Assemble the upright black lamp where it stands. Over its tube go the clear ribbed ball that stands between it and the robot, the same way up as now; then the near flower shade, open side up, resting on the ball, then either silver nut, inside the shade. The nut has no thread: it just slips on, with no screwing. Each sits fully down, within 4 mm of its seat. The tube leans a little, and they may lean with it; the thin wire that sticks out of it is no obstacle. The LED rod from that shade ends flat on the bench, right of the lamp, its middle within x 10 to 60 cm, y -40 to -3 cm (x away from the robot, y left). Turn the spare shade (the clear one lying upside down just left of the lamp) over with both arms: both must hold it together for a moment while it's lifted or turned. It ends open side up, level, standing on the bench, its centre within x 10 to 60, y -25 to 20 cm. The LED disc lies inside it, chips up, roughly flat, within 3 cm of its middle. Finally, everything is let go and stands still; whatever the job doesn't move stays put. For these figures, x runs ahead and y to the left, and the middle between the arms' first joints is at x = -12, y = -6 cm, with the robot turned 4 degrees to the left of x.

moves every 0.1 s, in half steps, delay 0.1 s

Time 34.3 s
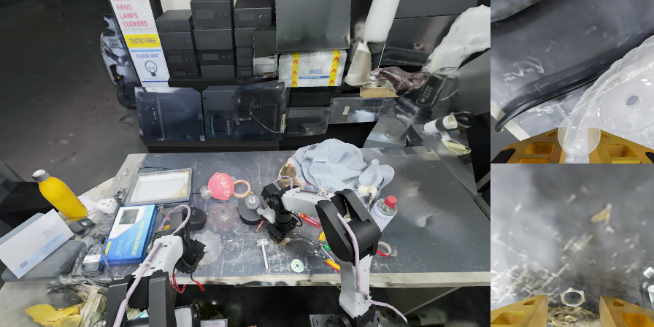C546 R528709354501600497574501567030 L451703330510598517549480585012

R496508501
R497504503
R497504503
R497504503
R497504503
R497504503
R497504503
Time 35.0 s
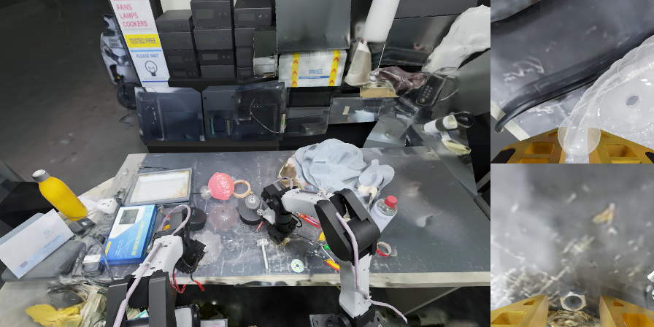C546 R528710354501600497574501567030 L451703330510598517549480585012

R497502503
R497502503
R497500503
R499496503
R496496506503500503500
R492496507
R492498507
R492500507
R494502508
R494504508
R497504503
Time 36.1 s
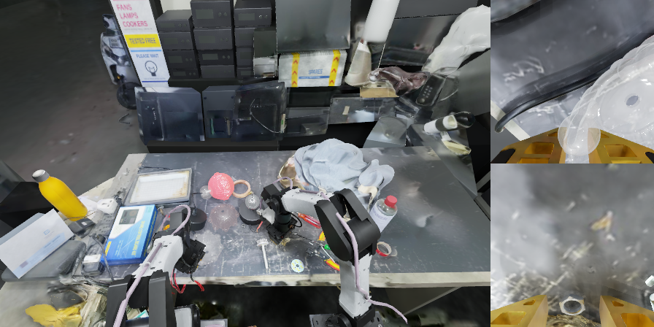C546 R527710355500600499574501567030 L451703330510598517549480585012

R498504501
R498504501
R498504501
R498504501
R498504501
R498504501
R498504501
R498504501500500500495
R498504501500500500495
R500504500500500500490
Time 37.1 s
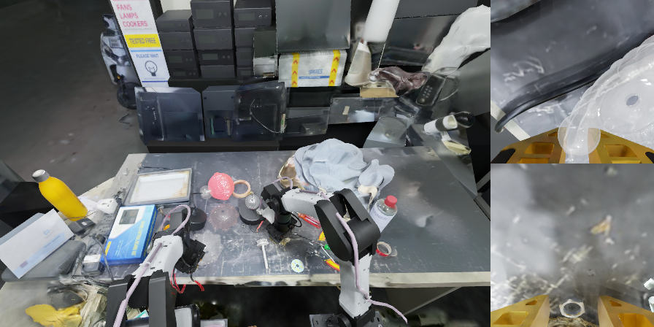C546 R527710355500600499574501567026 L451703330510598517549480585012

R500504500500500500490
R502504499498500501490
R502504499497500499491
R501504497497500499493
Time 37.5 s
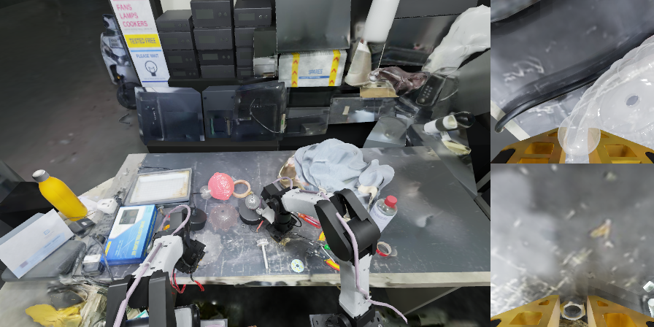C546 R527710355499600500574501567014 L451703330510598517549480585012

R499504498498500501493
R499504498498500501495
R499504498497500499495
R498488501501500502505 L497482510504500501500
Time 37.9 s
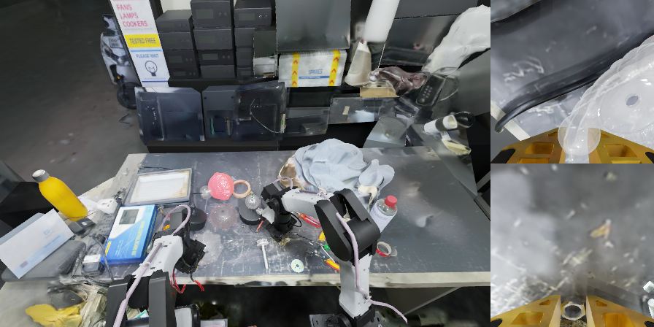C546 R527710355499600500574501567014 L451703330510598517549480585012

R496472508505500502500 L497464520511500502500
R498444511508500506500 L497438527514500503500
R499416515514500510500 L497422527514502503500
R503396516518498515500 L503416520510508503500
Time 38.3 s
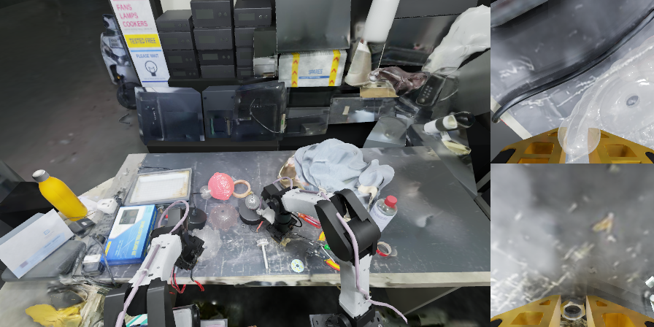C546 R528709354500600498574501567014 L450696332510597521549477584012

R509386514524498519500 L505414515508514504500
R510388511528494524500 L512422517508526504500
R511392507530492530500 L519428523508536506500
R511400502529488532500 L522434526507546508500
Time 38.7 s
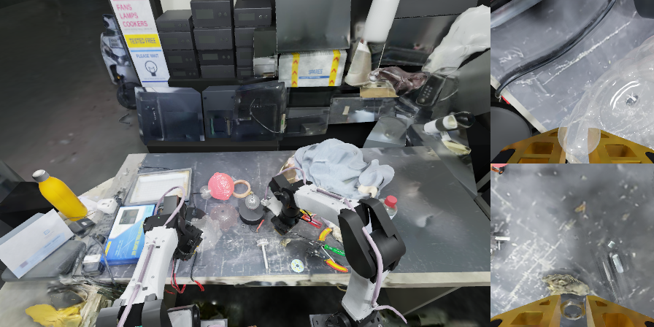C546 R530692356489599511573501568014 L452681335510597524556475579012

R505400509532488535500 L525438527505550509500
R501398510534486537500 L525440529505552509500
R500398506534486537500 L525440529505554509500
R499398504534484537500 L526436531507556508500
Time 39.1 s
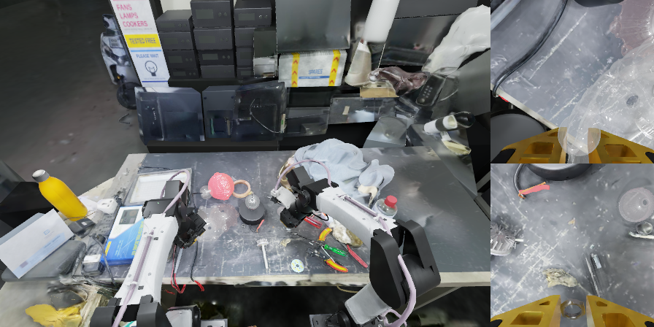C546 R532678358471592527570502571014 L455669339512596525574475562012

R499398504535484538500 L528436530509556507500
R497398503535484538500 L531440534509556507500
R496398501535482538500 L534444535509556507500
R493408498531484534500 L541456543508556506500
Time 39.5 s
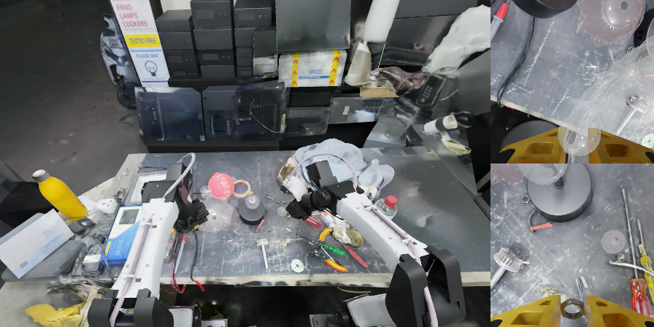C546 R533664361453578541567501575014 L459657345513596527589477540012

R494418496528484530500 L545464548508556506500
R493438492519486523500 L554478555506556506500
R492450490515490518500 L558488560506556506500
R492474494506492511500 L561496563505556507500
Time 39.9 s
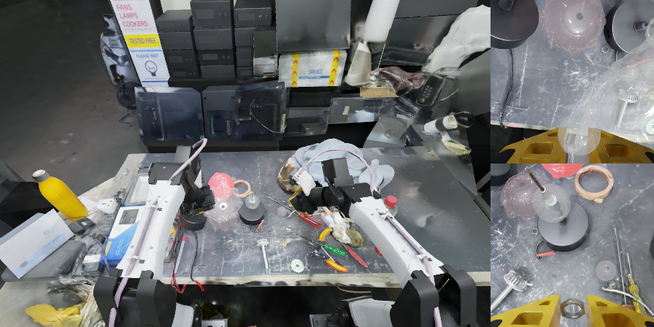C546 R533656362442568546563501578014 L466651354516595528597479513012

R493490498501496508500 L559498564505556507500
R497494499 L561498563506556504500
R497494499 L561498563506556504500
R499492498 L563500563506554504500
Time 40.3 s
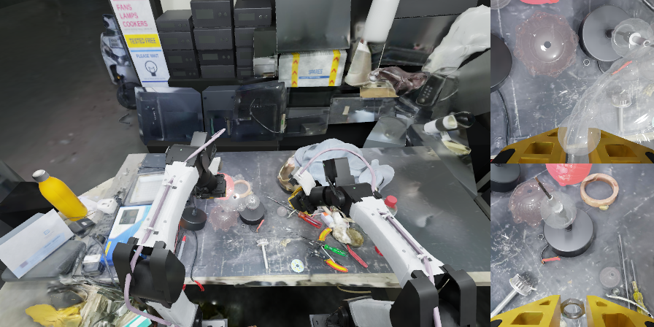C546 R533655362440566545561502579014 L475649365520594527598484487012

R499492498 L563500563506556506500
R499492498 L558508556506550504500
R499492498 L552516551506546504500
R499492498 L539532537499536503500
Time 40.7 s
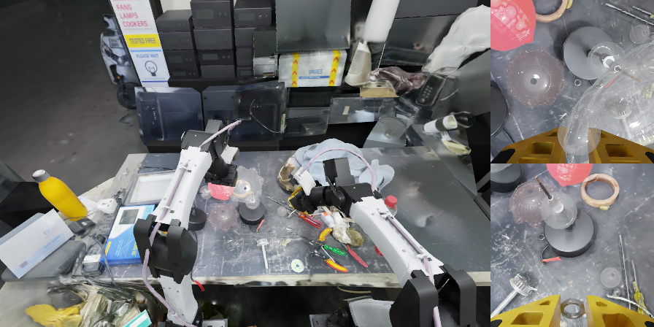C546 R533655362440566545561503579014 L483648375522594527592489463012

R499492498 L530544523494528502500
R499492498 L522548513494520500500
R499492498 L518544508494514500500
R499494498 L515544501493510498500
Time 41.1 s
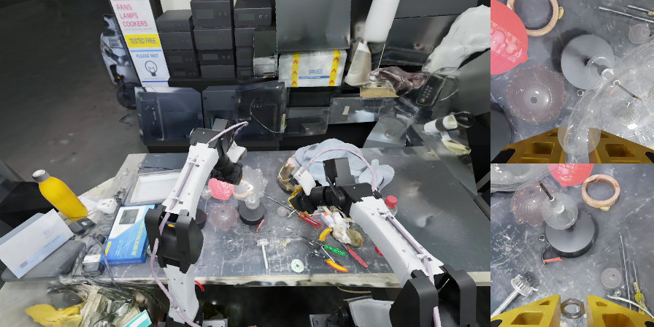C546 R532655362439566544561503579014 L486651379523594526589491455012

R500494500 L511552496487508498500
R500494500 L510552492487506498500
R502494499 L511548494489506498500
R502494499 L510544492489506498500
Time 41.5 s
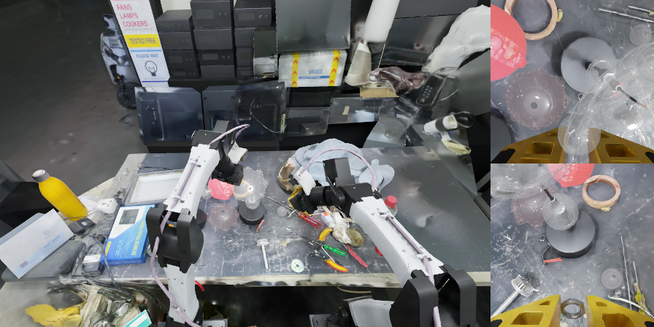C546 R532655362439566544561503579014 L486654380523594525588491454012

R502494499 L508542493489506498500
R499494498 L509542497489504498500
R499494498 L509540497490504497500
R500494500 L509538495490504497500
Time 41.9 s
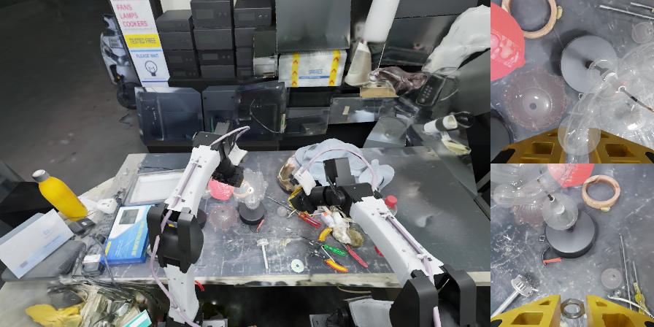C546 R533655362439566544561503579014 L486656380523594525588491454012

R500494500 L508536493489504498500
R499494498 L508532493489504498500
R499494498 L508530493490504497500
R499494498 L508530493490504497500
R500494500 L508530493490504497500
R500494500 L508530493490504497500
R500496500 L508530493490504497500
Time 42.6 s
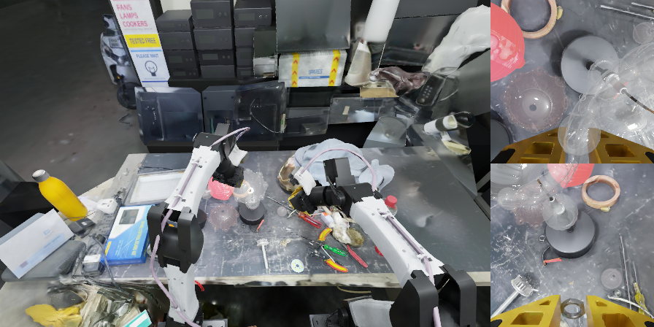C546 R533655362439566544561503579014 L486657380523594524588490454012

R500496500 L509524495491504499500
R500496500 L506518498494504500500
R500496500 L504510499
R500496500 L503504497
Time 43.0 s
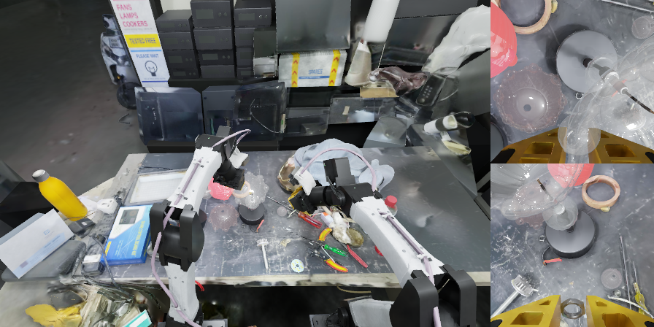C546 R533655362439566544561503579014 L487660380524595520587489453012

R500496500 L503502497
L503502497
L503502497
L503502497
L503502497
L503502497
hold
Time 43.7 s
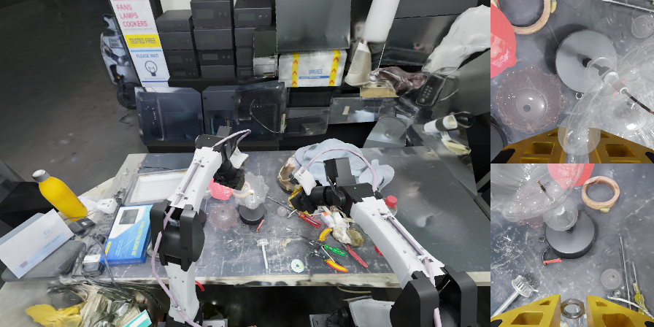C546 R533655362439565545561503579014 L487660379524595520587488452012

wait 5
L501502502
L501506502498500501500
L503512501
L503514501496500499500
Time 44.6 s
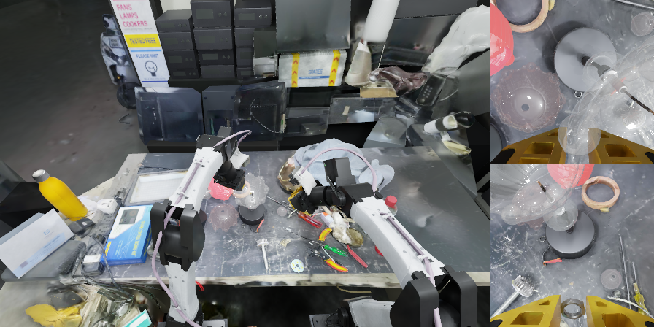C546 R533655362439565545561503579014 L487661379523595519587488452012

L503516501
L501518504494500500500
L501516502
L501514504
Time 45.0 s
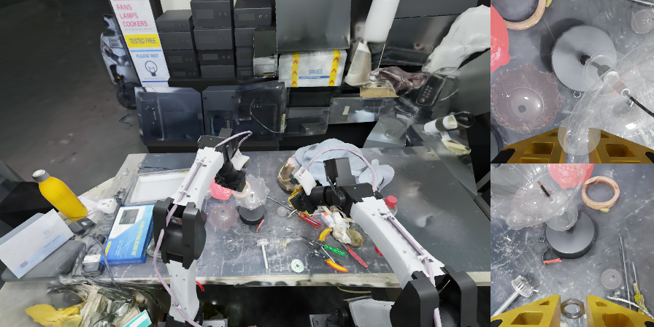C546 R533655362439565545561503579014 L488664379523596515587486452012

L501502504
L501496504
L501496504
L501496504
L501496504
L501496504
L501496504
L501498502
L501498502
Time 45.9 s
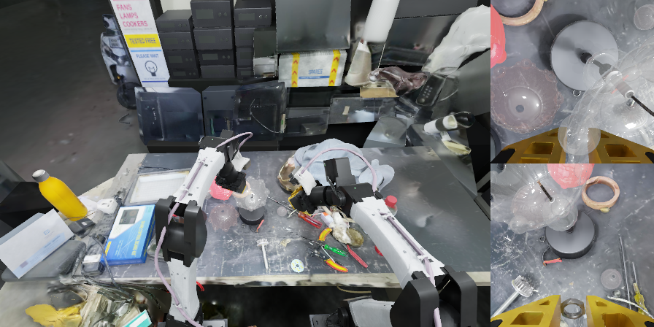C546 R533655362439565545561503579014 L488665379523596515587486452012

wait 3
L500500500
L500502500
L501506502
L501508502
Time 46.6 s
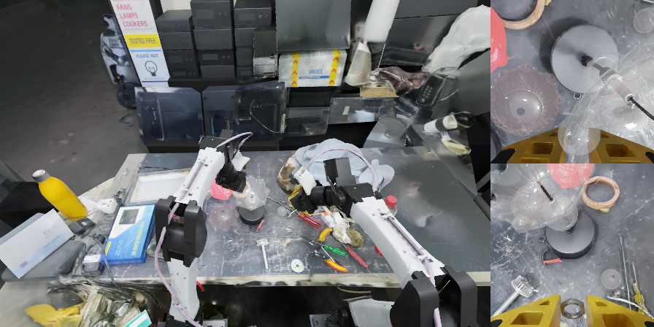C546 R533655362439565545561503579014 L488665380524596516587487452012

L500514500496500501500
L500518500494500502500
L499522503494500502500
L499524503492500503500
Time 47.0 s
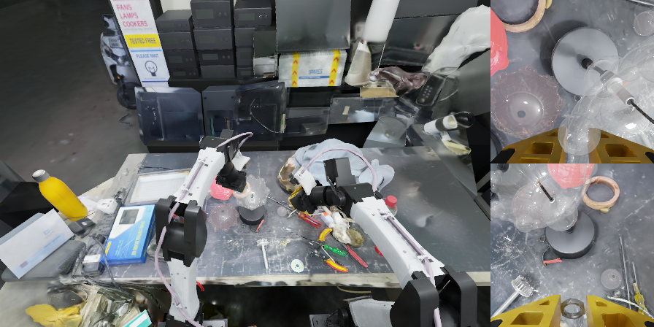C546 R533655362439565545561503579014 L488665380524596516587486452012

L499522503494500502500
L499518503
L499510503
L498508501
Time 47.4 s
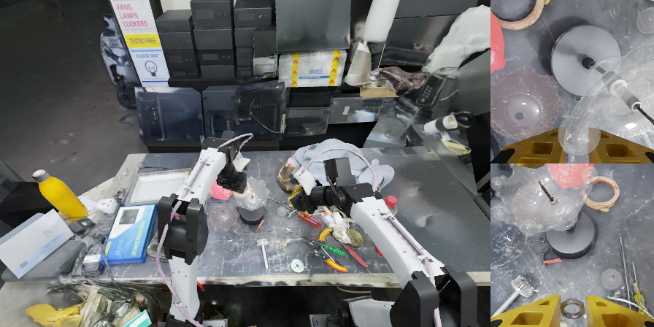C546 R533655362439565545561503579014 L488668381523596514587486452012

L498508501
L498508501
L498508501
L498510501
L498508501
L498508501
L498508501
L498508501
L498506501
L498506501
L498506501
L498506501
L498506501
L498506501
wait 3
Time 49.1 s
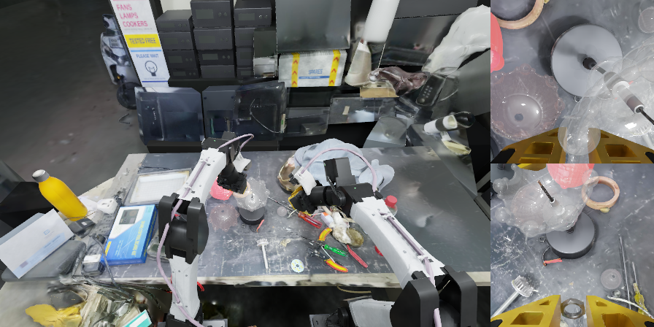C546 R533655362439565545561503579014 L488668381523596513587486453012

R500500500502500499507 L498500501500500500517
L497500499498500501517
L497500499499500503511
hold
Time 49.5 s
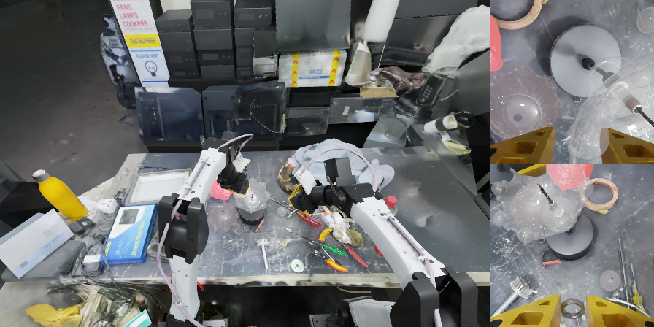C546 R533654362439565546561502579014 L489668381524596513587485452028

R502504499 L495486504503500501500
R501504497 L494472508506498500500
R492490503499500496500 L487450511508498499500
R486474507502502495500 L480434509509496501500
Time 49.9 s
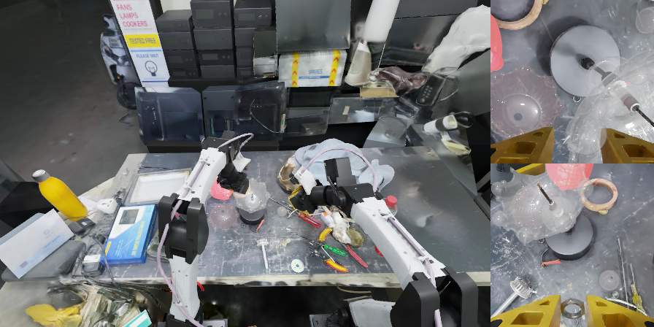C546 R533654362439565546561502579014 L489667381524596514587485452028

R474456516500508489500 L468432492511492500500
R465452521497514484500 L453442476511488502500
R458464526490520478500 L438462450514480503500
R460480529486528473500 L432470433518474504500
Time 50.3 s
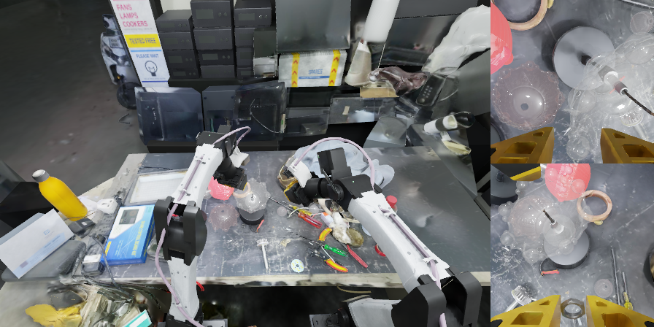C546 R527644364445568549563496578014 L485659378524595518588486454028

R470494528485528476500 L439478437517474505500
R466508531487530477500 L435496438515470505500
R460518529487530477500 L432512439515466507500
R450526526487528477500 L427518433515464507500
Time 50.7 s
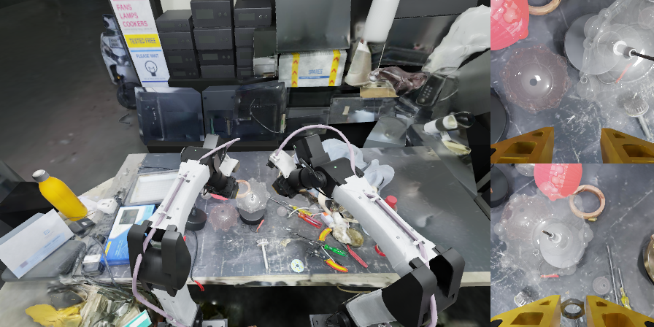C546 R518642367458576549570493571014 L478659368522593530592490462028

R446536526487528477500 L430512434518462508500
R441542525489530476500 L430512436520460508500
R439548524491528476500 L430516436519460506500
R441556525492528477500 L439528437519456506500
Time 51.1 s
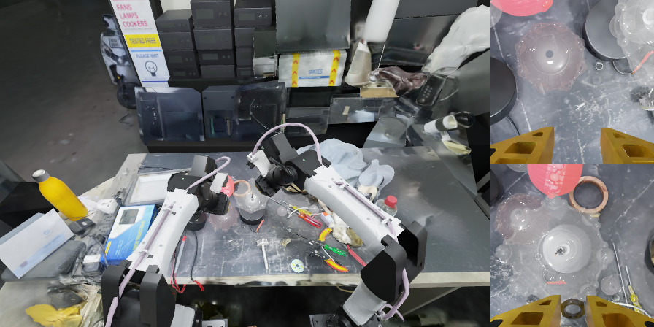C546 R507647370471583547575489565014 L470662357516589542597494475028

R446562526493526479500 L450536437522454507500
R467548520494522483500 L463528456515462507500
R485556516495516485500 L485534465517460507500
R495564515495512487500 L506544475523456505500
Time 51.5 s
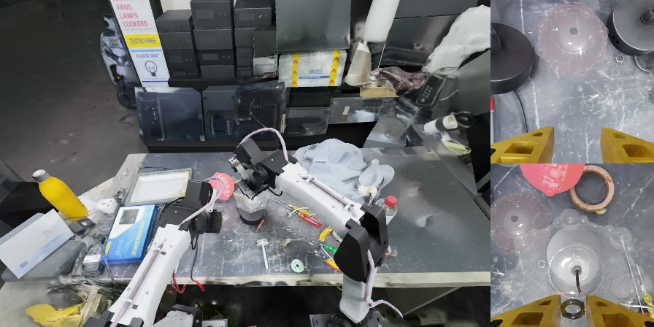C546 R500655373482587546580485559014 L467666350508584554599497489028

R505572513495508487500 L514566474521452505500
R512584509491506486500 L507570483519446506500
R517580500488504485500 L491552493515452505500
R518566502490504489500 L482556502511456507500
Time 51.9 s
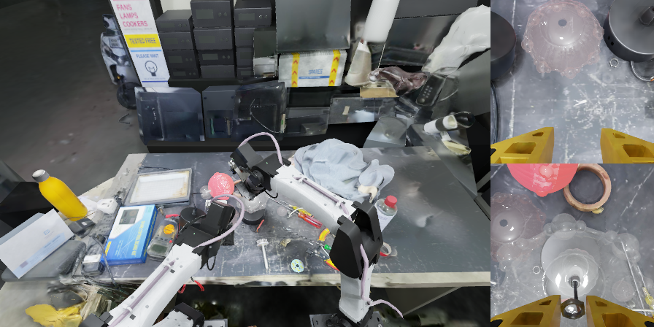C546 R499661375485587546581484557014 L474678346500579561600498503028

R516552503492504490500 L481558513511462507500
R518548504492504490500 L483562510507470508500
R516544503492504490500 L477556508505476509500
R513542502492504490500 L474544511505480509500
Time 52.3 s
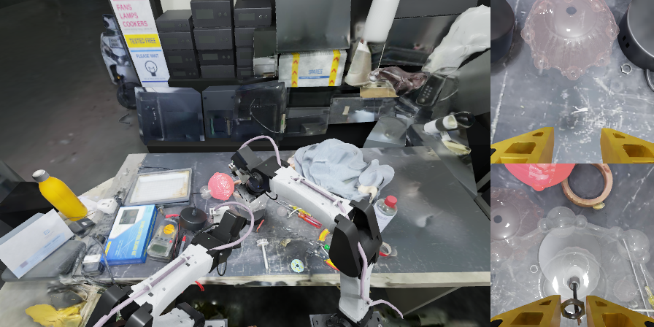C546 R500662375485587546581484556014 L475687349492576564599498514028

R511542500494502489500 L474536509503484508500
R510542499494502489500 L475532507503488508500
R512542498492502490500 L474524505503488508500
R512540498492502490500 L473520503501490508500
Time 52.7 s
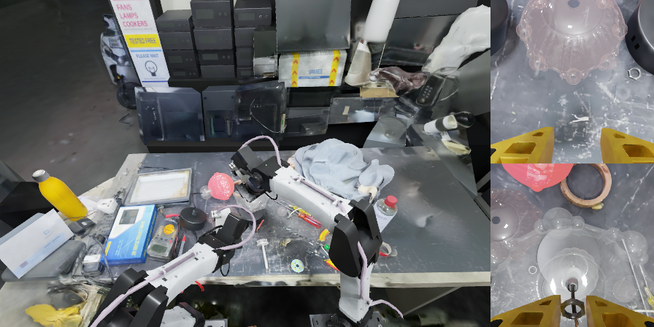C546 R500662375486587546581484556014 L476692351491576565599498516028

R512540498492502490500 L472518504501488508500
R512540498492502490500 L470518506503488508500
R512540498492502490500 L471516502503488508500
R512540498492502490500 L476512498501492508500
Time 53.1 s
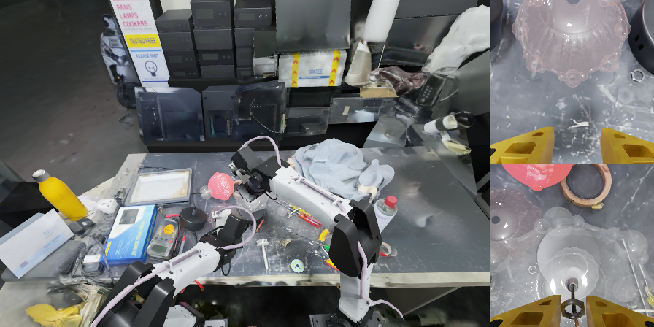C546 R500662375486587546581484556014 L475694352490576565599498517028

R512540498492502490500 L482506496501494508500
R510536499495502491500 L482504498502494506500
R508522499496502495500 L482502498502494506500
R504508501 L480504497503494508500
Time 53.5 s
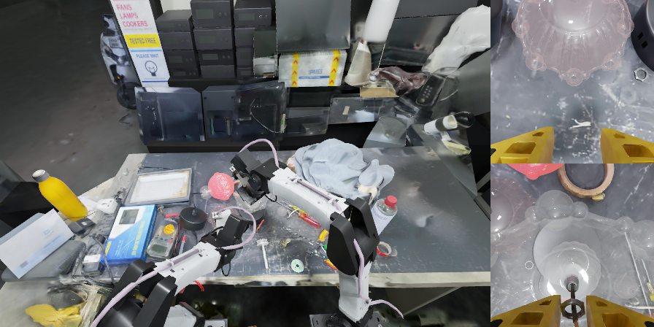C546 R501667375489589544581482556014 L475695352490576565599498517028

L482504496503494508500
L480504497501494508500
L480502497501492508500
L480502497503492508500
